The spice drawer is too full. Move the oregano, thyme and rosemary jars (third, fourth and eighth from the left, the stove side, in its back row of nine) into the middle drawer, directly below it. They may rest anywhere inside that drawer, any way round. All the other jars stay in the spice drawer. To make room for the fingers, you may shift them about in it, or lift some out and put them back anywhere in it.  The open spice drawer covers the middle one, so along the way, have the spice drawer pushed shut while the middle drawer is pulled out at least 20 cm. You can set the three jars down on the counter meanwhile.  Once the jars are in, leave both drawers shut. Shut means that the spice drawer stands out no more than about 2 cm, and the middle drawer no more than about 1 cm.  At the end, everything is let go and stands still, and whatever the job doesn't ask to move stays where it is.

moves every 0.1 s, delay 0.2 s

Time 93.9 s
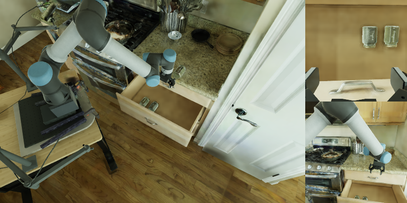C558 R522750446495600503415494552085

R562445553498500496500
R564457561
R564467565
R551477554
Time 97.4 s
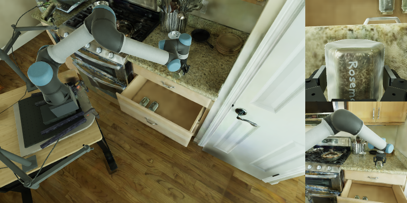C558 R548749469499600500417499556062

R500498500
R500498500
R501498500
R501498500
R501498500
R501498500
R500495499
R500491498
R496479492
R493466487
R481462471500499499490
R471461457
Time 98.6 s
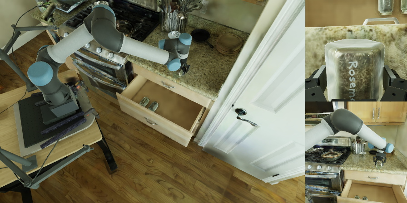C558 R547747469499600500417499556062

R458469438500498499490
R448477424
R444492422501498500490
R444505424501498501490
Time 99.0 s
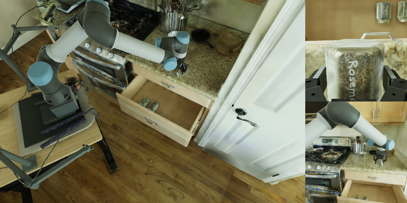C558 R540739458499600500416499555062

R453533443502498503490
R463557461503498505490
R474580480505499506490
R482596493506499508490
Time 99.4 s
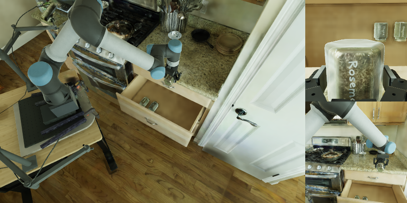C558 R528741443498600501415498553062

R488607501507500510490
R491613506507500511490
R493616508507500511490
R495617509507500511490
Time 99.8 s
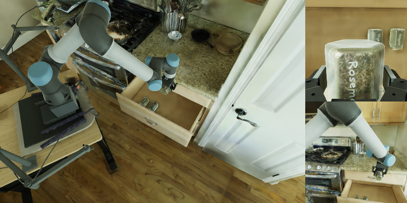C558 R523762440491599505415490552062

R496618508506500510490
R497618508506500509490
R499618506504500506490
R500618505503500504490
